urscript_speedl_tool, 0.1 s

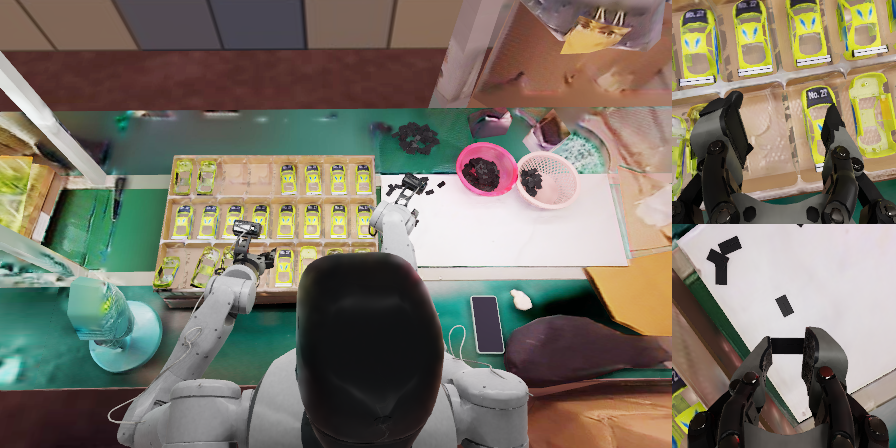R 228 1178 529, 31 83 47, 85 -2 -53, 27. L -200 1111 387, 12 71 69, 99 -2 -15, 65. Camera 1281, 1 92 39, 100 -1 0

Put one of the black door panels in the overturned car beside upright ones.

speedl(in_tool([0.010, 0.006, -0.023, -0.05, 0.02, -0.05]), a=5) # right
rq_move(255) # right
speedl(in_tool([0.010, -0.128, -0.036, -0.16, 0.17, 0.14]), a=5) # left
rq_move(121) # left
